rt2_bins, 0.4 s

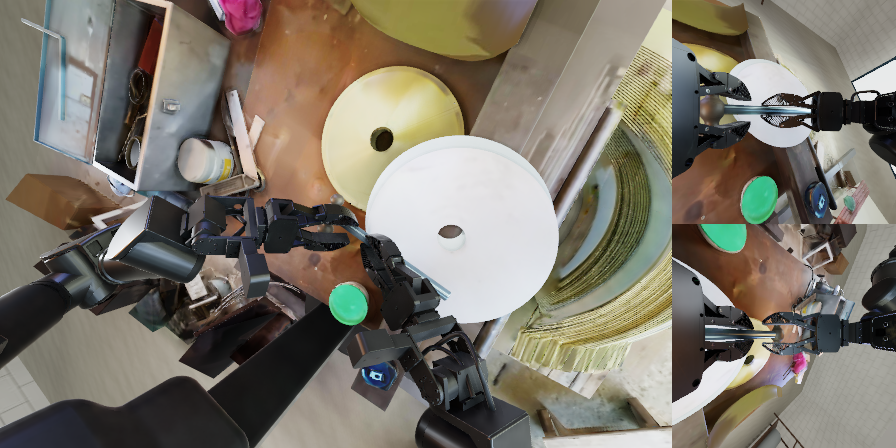R 309 -36 191, 20 85 -49, 93 -2 36, 19. L 306 17 196, 27 -62 -74, -93 2 -36, 40. Camera 468 -117 707, -30 28 -91, 48 -79 -40

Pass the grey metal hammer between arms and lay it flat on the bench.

0 128 128 128 128 128 128 255 129 126 125 128 128 128 158
